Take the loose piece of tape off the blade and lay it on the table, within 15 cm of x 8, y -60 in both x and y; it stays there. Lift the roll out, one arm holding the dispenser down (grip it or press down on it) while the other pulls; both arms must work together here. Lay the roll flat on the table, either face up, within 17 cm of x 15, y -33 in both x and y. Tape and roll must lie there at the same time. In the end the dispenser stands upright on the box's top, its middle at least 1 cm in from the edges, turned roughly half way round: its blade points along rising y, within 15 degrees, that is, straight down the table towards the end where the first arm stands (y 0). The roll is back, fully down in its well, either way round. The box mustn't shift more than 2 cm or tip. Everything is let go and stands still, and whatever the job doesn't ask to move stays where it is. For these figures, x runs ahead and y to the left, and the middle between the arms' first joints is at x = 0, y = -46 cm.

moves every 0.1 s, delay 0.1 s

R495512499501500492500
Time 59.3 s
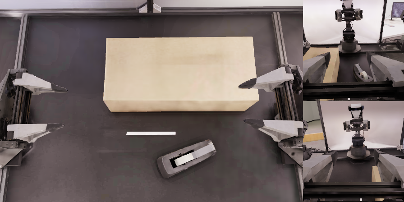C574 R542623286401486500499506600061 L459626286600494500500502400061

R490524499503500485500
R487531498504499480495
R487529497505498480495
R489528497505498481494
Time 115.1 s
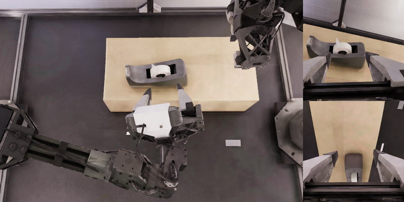C574 R545642323499600499505499400060 L508645304501536593597478508058

hold
hold
hold
hold
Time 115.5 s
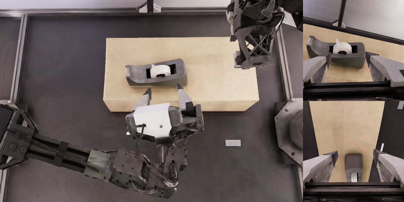C574 R545642323499600499505499400060 L508645304501536593597478508058

hold
hold
hold
hold
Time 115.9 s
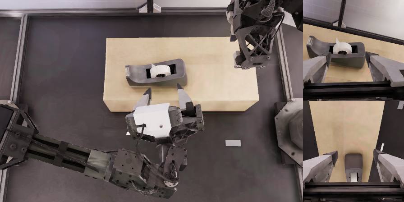C574 R545642323499600499505499400060 L508645304501536593597478508058

done
